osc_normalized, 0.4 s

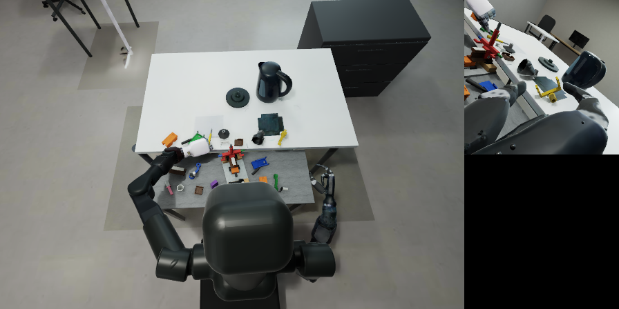R 356 -348 155, 74 67 -5, 59 -61 52, 44, tips -1 95 168, -4 159 182, -10 98 117, -31 99 119, -48 100 120. L 557 171 34, 69 -11 -71, -6 -99 10, 41, tips -8 107 159, -6 171 168, 8 110 110, 33 113 109, 41 114 111. Camera 40 24 1092, 40 1 -92, -2 -100 -2

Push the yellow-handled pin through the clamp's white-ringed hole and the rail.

[-0.007, -0.032, -0.001, 0.029, -0.008, -0.014, -0.13, 0.000, 0.000, 0.000, 0.000, 0.000, 0.000, 0.000, 0.000, 0.000, 0.000, 0.000, 0.000, 0.000, 0.000, 0.000, 0.017, -0.004, -0.027, 0.185, -0.039, -0.151, 0.16, 0.000, 0.000, 0.000, 0.000, 0.000, 0.000, 0.000, 0.000, 0.000, 0.000, 0.000, 0.000, 0.000, 0.000, 0.000]
